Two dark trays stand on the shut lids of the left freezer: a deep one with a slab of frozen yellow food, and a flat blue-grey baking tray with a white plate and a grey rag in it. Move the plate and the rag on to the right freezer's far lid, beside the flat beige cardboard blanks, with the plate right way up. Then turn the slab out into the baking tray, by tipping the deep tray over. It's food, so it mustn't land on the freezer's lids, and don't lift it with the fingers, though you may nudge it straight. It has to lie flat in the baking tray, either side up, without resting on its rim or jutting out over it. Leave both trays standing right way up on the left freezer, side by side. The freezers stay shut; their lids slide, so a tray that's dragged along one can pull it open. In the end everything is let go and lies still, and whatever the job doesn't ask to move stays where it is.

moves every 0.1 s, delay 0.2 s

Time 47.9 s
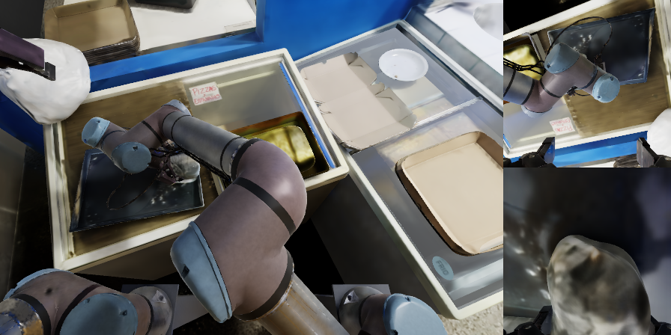C561 R438688347546588512483495598088 L410566325501588548400501500088

R500500500500500500466
R501502500500500500470
R501502500500500500470
R501502500500500500470
hold
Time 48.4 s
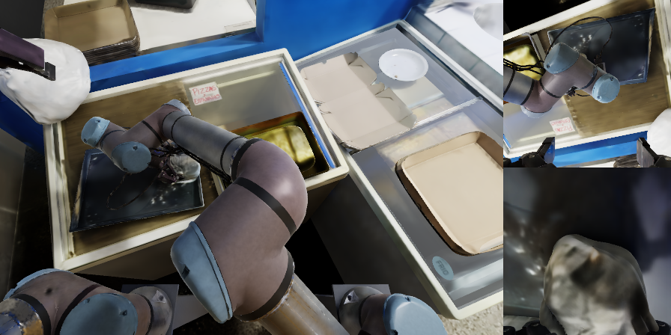C561 R438688347546588513483495598079 L410566325501588548400501500088

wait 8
R500500500
R500498500
R500494499
R500489499
R499484499
R498479500
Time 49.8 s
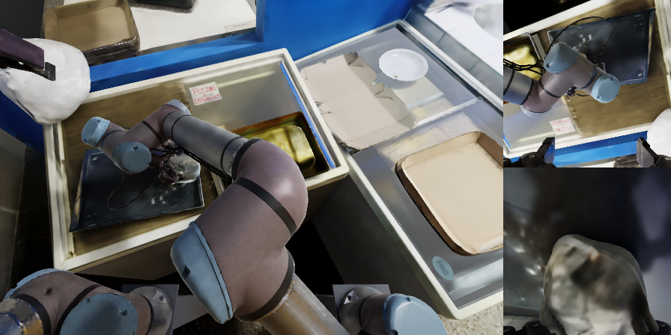C561 R438687347546588512483495598079 L410566325501588548400501500088

R498481500
R498480500
R499479499
R499482499
R501481500
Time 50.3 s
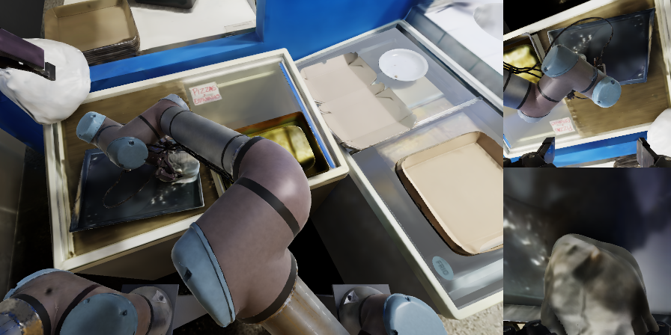C561 R438682347546588512483495598079 L410566325501588548400501500088

R503481501
R507480502
R510480504
R510484504
R512486504
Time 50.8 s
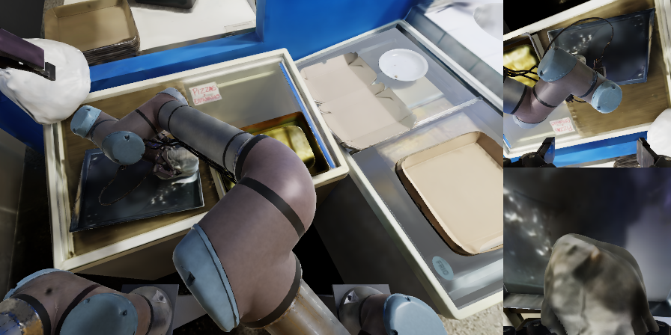C561 R439676347546588513483495598079 L410566325501588548400501500088

R514486504
R512488504
R513487504
R514486505
R512488504
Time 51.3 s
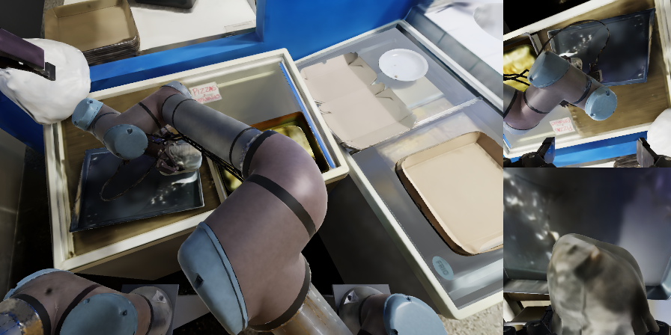C561 R442672349546588512483495598078 L410566325501588548400501500088

R513487505
R514487505
R511489504
R513488505
R513487505
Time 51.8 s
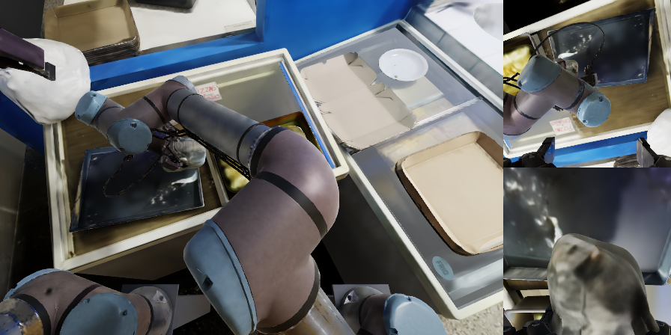C561 R446668350546588512483495598078 L410566325501588548400501500088

R512489504
R513487505
R514486505
R512488504
R512488504
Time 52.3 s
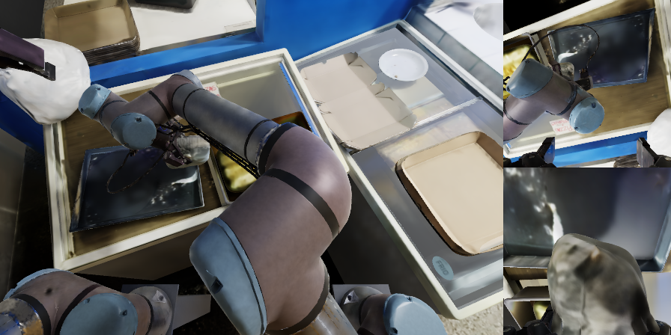C561 R450665351546588512483495598078 L410566325501588548400501500088

R511489504
R510490503
R508492503
R506494502
R504496501
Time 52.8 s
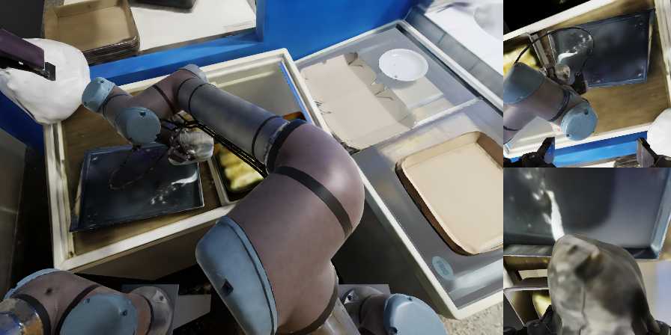C561 R453661353546588513483495598078 L410566325501588548400501500088

R502498500
hold
hold
hold
hold
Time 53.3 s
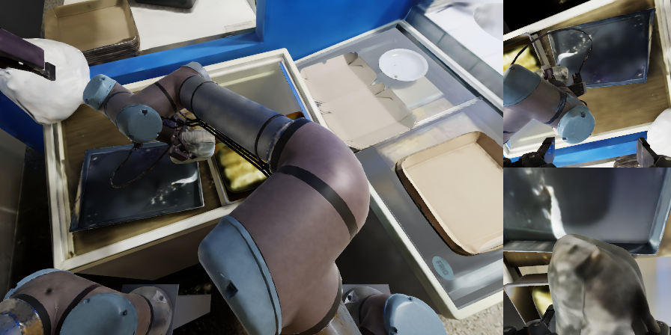C561 R454660353546588512483495598078 L410566325501588548400501500088

hold
R500500500500500500474
R500500500500500500479
R500500500500500500483
R500500500500500500487
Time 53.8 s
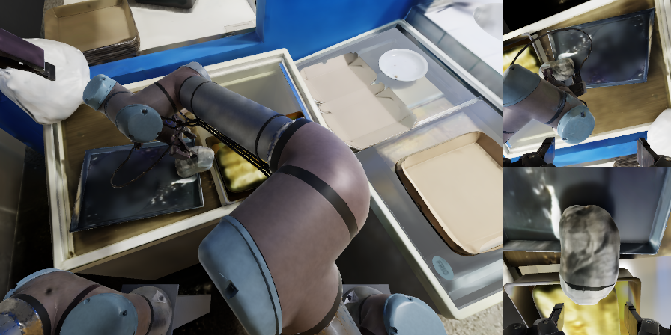C561 R454660353546588512483495598060 L410566325501588548400501500088

R500500500500500500491
R500500500500500500495
hold
hold
hold
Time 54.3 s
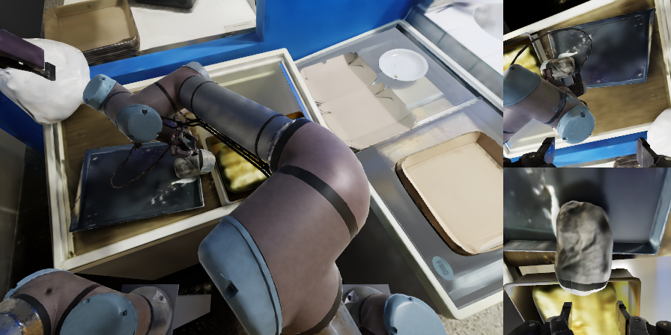C561 R454660353546588512483495598049 L410566325501588548400501500088

hold
R498502500500500499539
R496503499500501499539
R491505498500501497539
R487508496500501496539
R484510495500501494532
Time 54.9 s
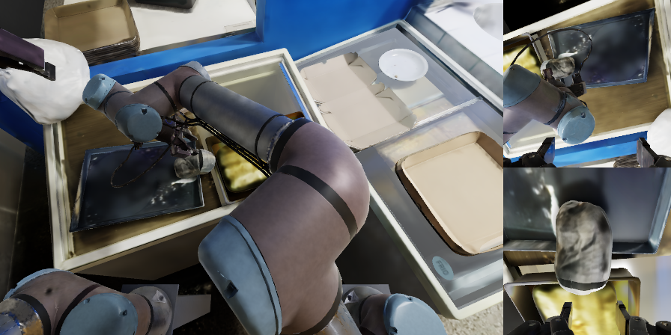C561 R454660353547588512483495598056 L410566325501588548400501500088

R483511495499501494518
R482511495499502493500
R482511495499502493500
R481511495500502493500
R481511494500502493500
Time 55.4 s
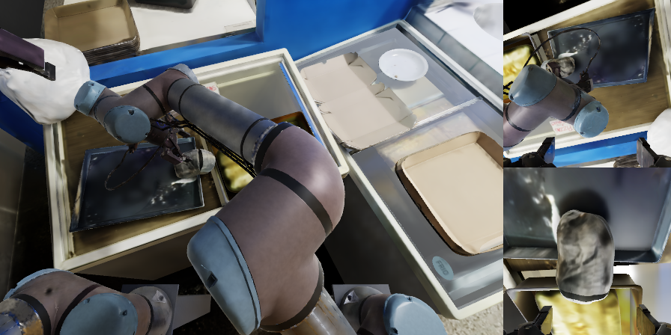C561 R449663352552585511485496599088 L410566325501588548400501500088

R481512494500501493500
R481512494500501493500
R482512494499501493500
R482512494499501493500
R482512494499502493500
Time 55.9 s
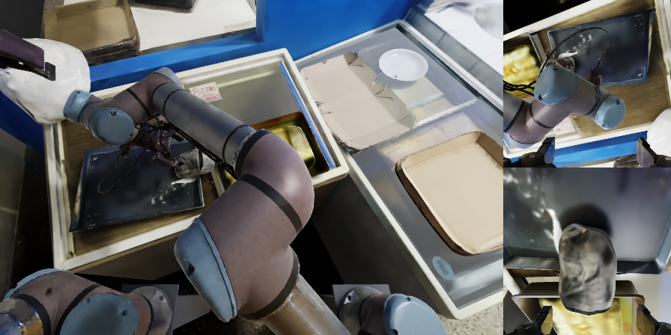C561 R444666350558581510486498599088 L410566325501588548400501500088

R482512494500502493500
R484512495500502494500
R487513495500501494500
R494514497500501496500
R500515498500500497500
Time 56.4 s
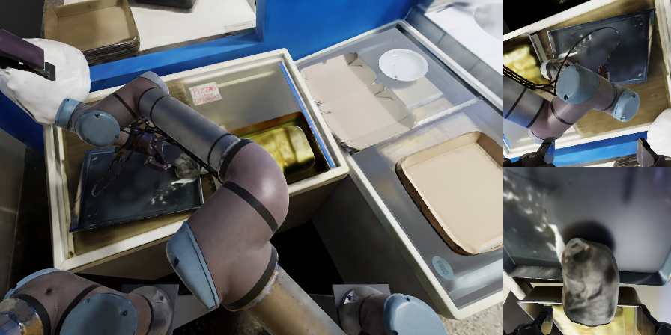C561 R439669349564576509488499599088 L410566325501588548400501500088

R505516499
R509516500
R511517500
R512514501
R510511502
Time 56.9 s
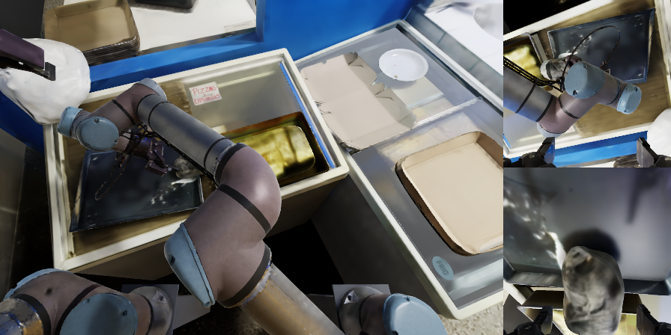C561 R439673348566575509488499599088 L410566325501588548400501500088

R510511502
R509510502
R508509502
R508509502
R508509501
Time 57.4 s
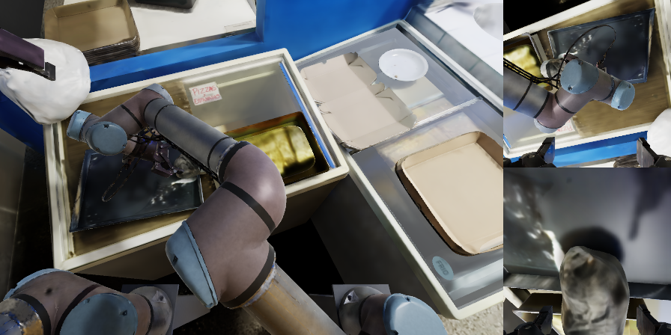C561 R443677349566575509488499599088 L410566325501588548400501500088

R508509501
R506507501
R506506501
R506506501
R506506501
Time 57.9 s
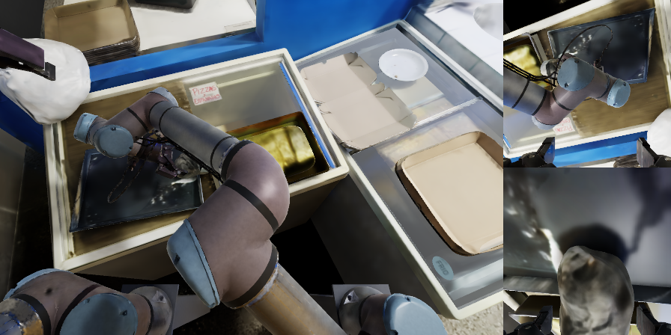C561 R445680349566575509488499599088 L410566325501588548400501500088

R506506501
R505505502
R505505502
R504504501
R504504501
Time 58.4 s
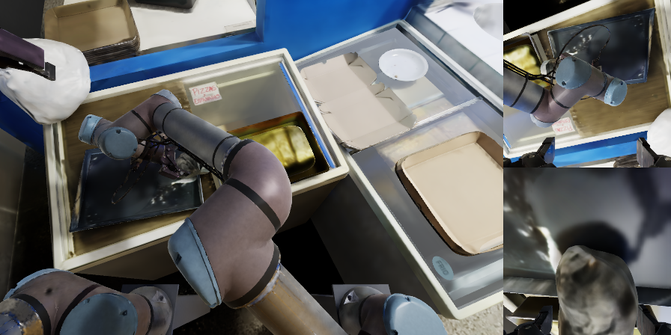C561 R446681349566575509488499599088 L410566325501588548400501500088

R503503501
R503503501
R503503501
R503503501
R503503501
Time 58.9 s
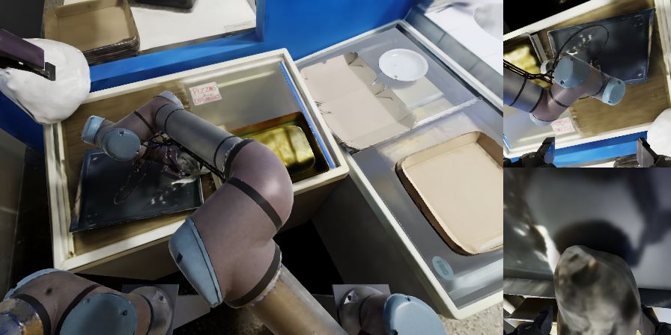C561 R448683349566575509488499599088 L410566325501588548400501500088

R503503501
R503503501
R503503501
R503502501
R503502501
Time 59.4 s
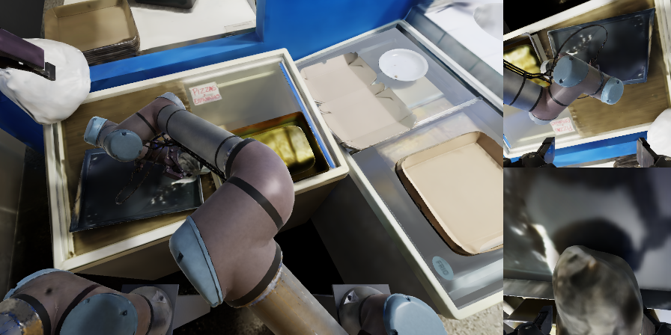C561 R448683349566575509488499599088 L410566325501588548400501500088

R502502501
R502502501
hold
R501501501500500500460
R500500500500500500460
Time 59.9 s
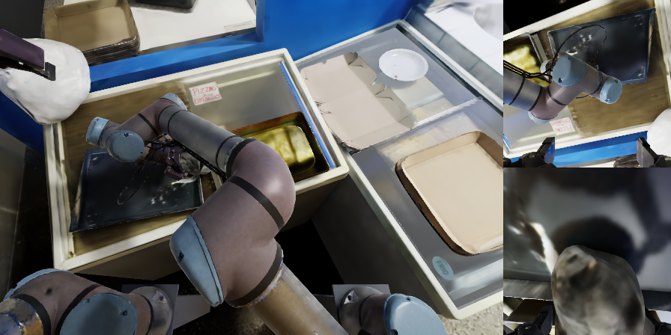C561 R449684349566575509488499599088 L410566325501588548400501500088

R500500500500500500460
hold
R500500500500500500460
R500500500500500500460
R500500500500500500460
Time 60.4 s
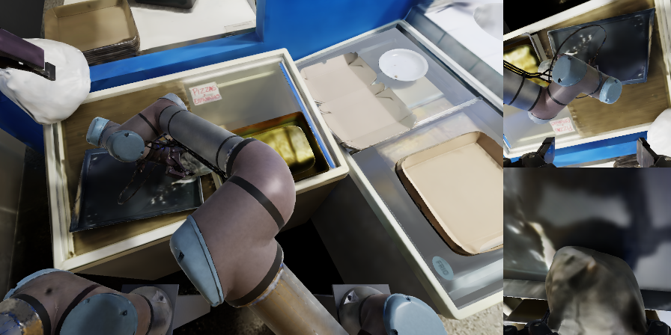C561 R449684350566575509488499599077 L410566325501588548400501500088

R500500500500500500460
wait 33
R500499500
R500497500
R500493500
R500489500
R500488500
R500487500
R500490500
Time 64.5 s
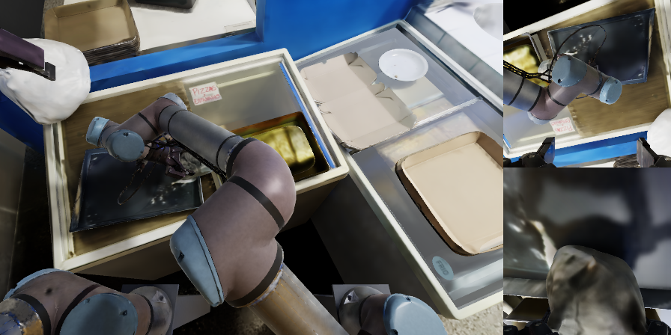C561 R449683349566575509488499599076 L410566325501588548400501500088

R499493500
R499496501
R499497501
R499498501
hold
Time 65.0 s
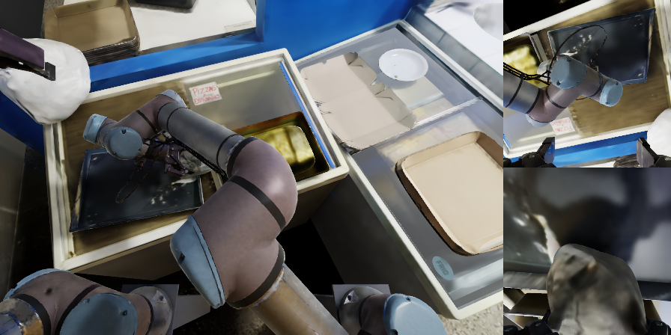C561 R449681349566575509488499599076 L410566325501588548400501500088

hold
hold
hold
hold
hold
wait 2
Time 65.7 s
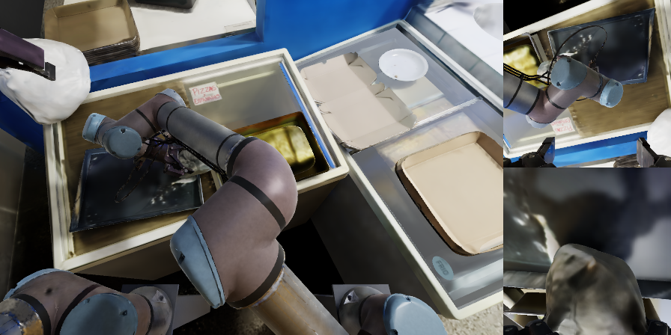C561 R449680350566575509488499599074 L410566325501588548400501500088

R501500499500500500460
R501500499500500500460
R501500499500500500460
R500500500500500500460
R500500500500500500460
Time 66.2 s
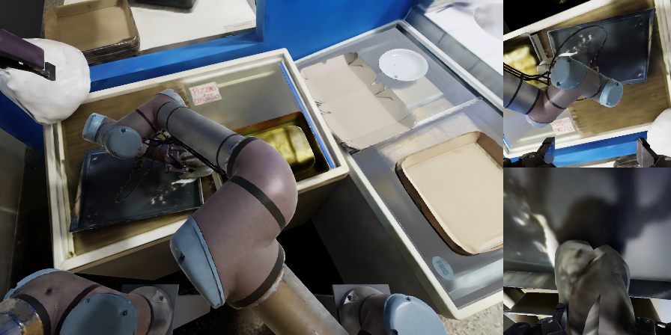C561 R449680349566575509488499599058 L410566325501588548400501500088

R500501500500500500460
R500501500500500500460
R500501500500500500460
R500501500500500500460
hold
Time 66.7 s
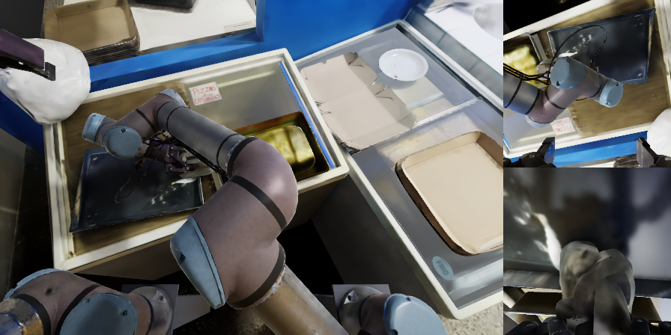C561 R449680349566575509488499599052 L410566325501588548400501500088

hold
hold
hold
hold
hold
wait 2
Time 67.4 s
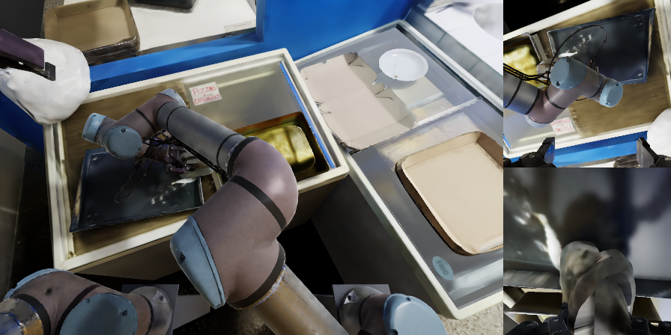C561 R449680349566575509488499599052 L410566325501588548400501500088

hold
R500499500
R500497500
R500493500
R500488500
R499486500
R499485501
R499489501
R499492501
R499495501
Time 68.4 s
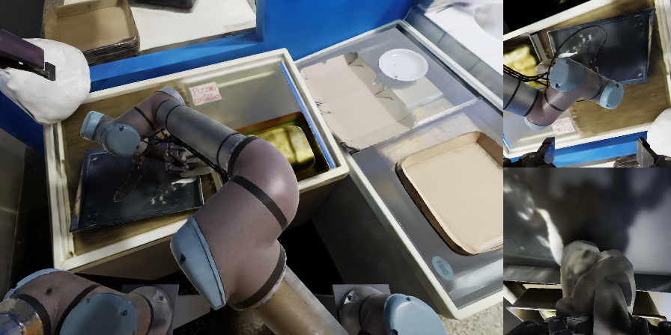C561 R449678349566575509488500599052 L410566325501588548400501500088

R499496501
R500497500
R500498500
R500498500
hold
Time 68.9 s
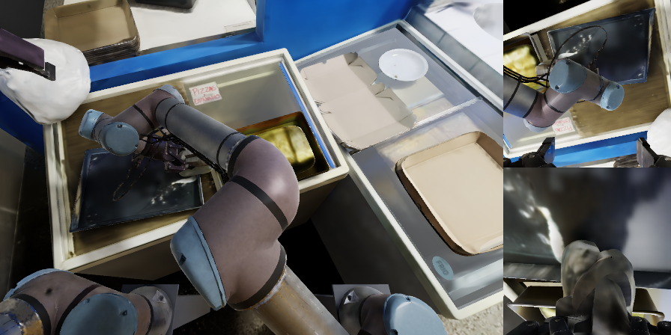C561 R449677350566575509488499599051 L410566325501588548400501500088

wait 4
R501497500
R502494501
R504488502
R505484502
R505484502
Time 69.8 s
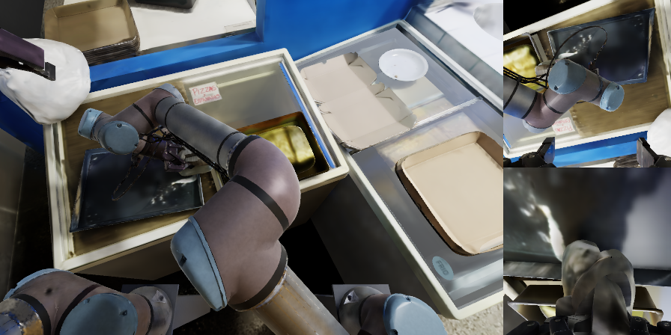C561 R449675350566575509488499599050 L410566325501588548400501500088

R505482502
R506481502
R505483502
R506482502
R506481503
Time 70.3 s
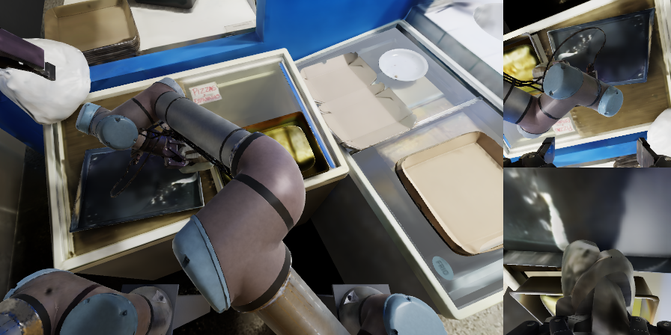C561 R451670350566575509488499599050 L410566325501588548400501500088

R505483502
R506481502
R506480503
R505482503
R505481503
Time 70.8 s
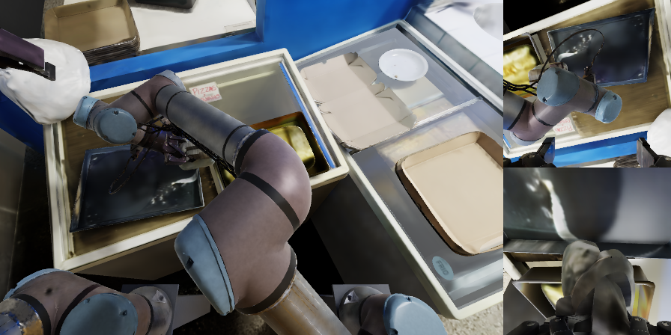C561 R453665351566575509488499599050 L410566325501588548400501500088

R505480503
R505483502
R505481502
R506480503
R505482503
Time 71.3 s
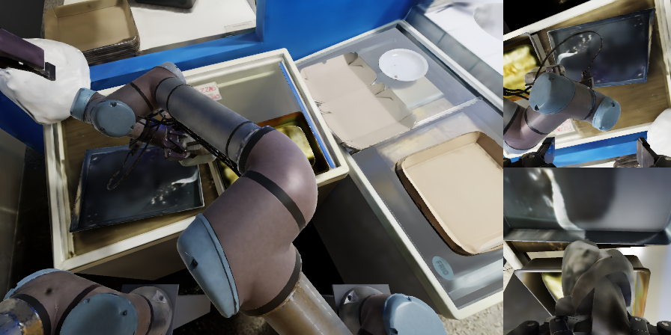C561 R455659351566575509488499599050 L410566325501588548400501500088

R505483503
R504485502
R503489502
R502492501
R501495501
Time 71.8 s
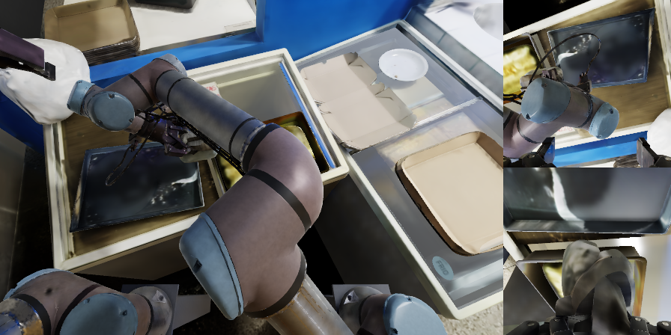C561 R456655352566575509488499599050 L410566325501588548400501500088

R500497501
hold
hold
hold
hold
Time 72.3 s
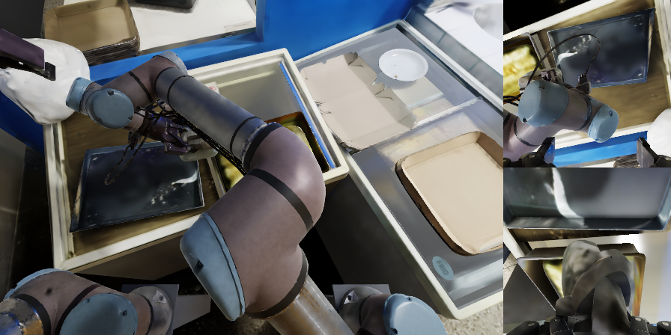C561 R456654352566575509488499599050 L410566325501588548400501500088

R501501502
R505503509499500501490
R512506520498500502490
R520509535497500504490
R531513550495500506490
R542517564494499508490
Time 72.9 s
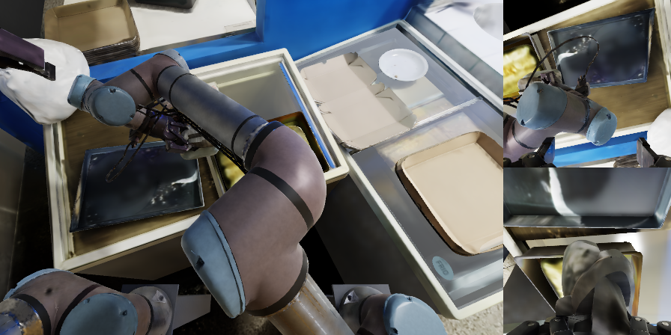C561 R458654355565576508488500599050 L410566325501588548400501500088

R554520577494498509490
R567522589494497511490
R581522599494497512490
R566517578496497509490
R578516583496497510490
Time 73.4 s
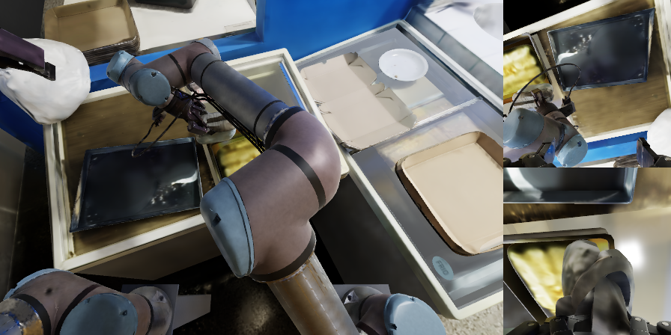C561 R475659380557582504485505599050 L410566325501588548400501500088

R591517587497495510490
R575514570498496508490
R593515578499495509490
R611515583500494509490
R592512566500495507490
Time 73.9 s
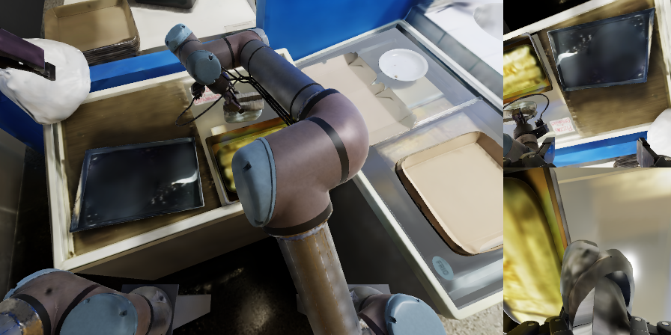C561 R496663402549587504481506598050 L410566325501588548400501500088

R613512572502494507490
R631510574503492506490
R608509558503494505490
R630507560504492504490
R597505542503494503490
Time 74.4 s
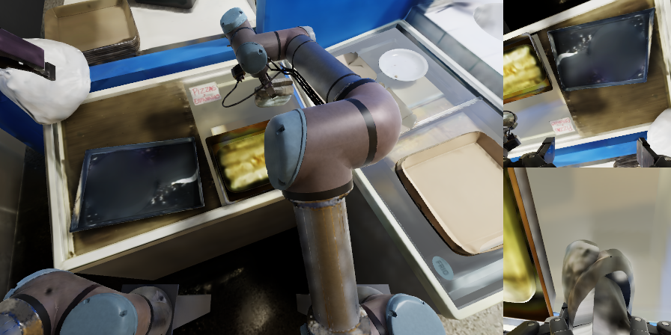C561 R530666425542590508475503597050 L410566325501588548400501500088

R621503545504493502490
R644501544505492500490
R619501535504493500490
R641499532505492498490
R604500521504494499490
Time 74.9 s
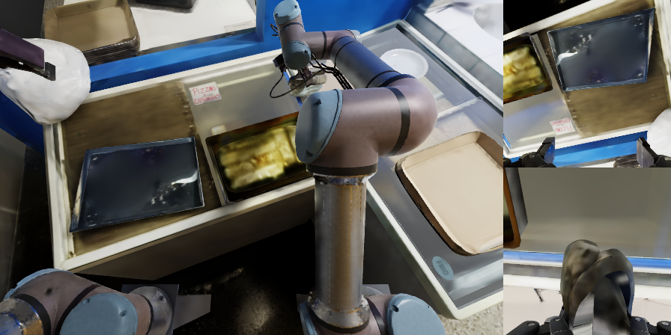C561 R566667440539591515467498595050 L410566325501588548400501500088

R626499518504493497490
R645497513505492495490
R620498508504494496490
R636496502504493494490
R644495495504493492490
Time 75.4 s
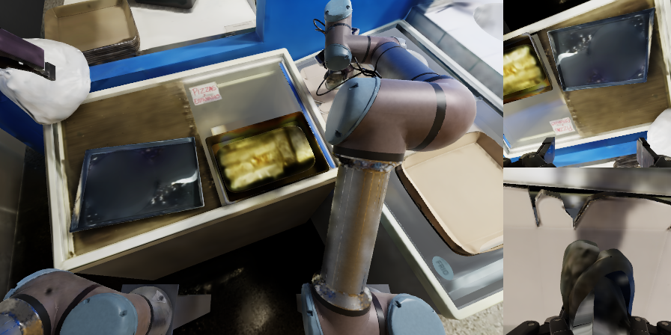C561 R605665446540589522460495592050 L410566325501588548400501500088

R615496493503494493490
R624494487503494492490
R626494481503494491490
R599495483502495493490
R603494478502495492490
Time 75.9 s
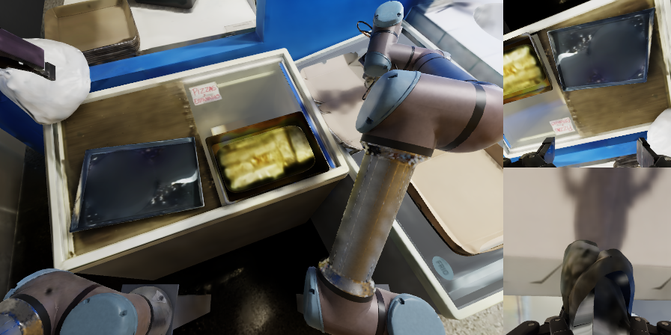C561 R642663445545585529454495589050 L410566325501588548400501500088

R600494474501495491490
R599493471501496491490
R592493471501496491490
R577494473500497492490
R556496479500498494490
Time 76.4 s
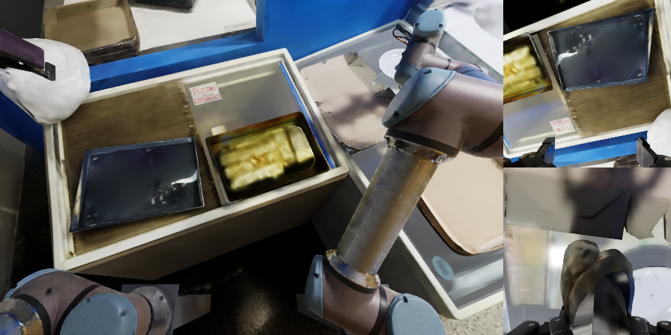C561 R674660438551580532449497586050 L410566325501588548400501500088

R536499486500498496490
R520501492
R510502496
R504502498
R501503499
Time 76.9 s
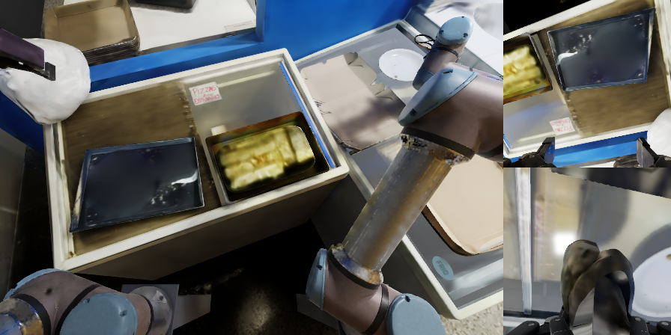C561 R687658433555577534448500585050 L410566325501588548400501500088

R500503499
R499502500
R499502500
hold
hold
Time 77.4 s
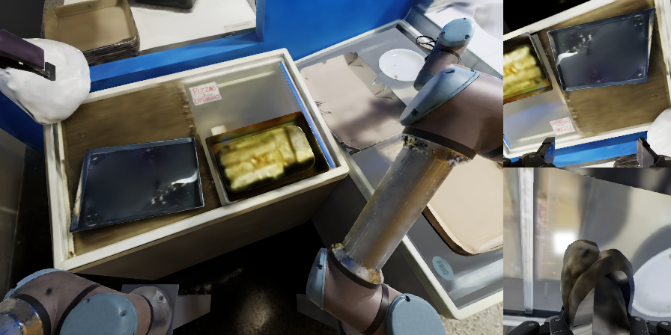C561 R688659433555577534447500585050 L410566325501588548400501500088

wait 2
R500502501
R501503501
R503507501
R504510502
R506513503
R507515503
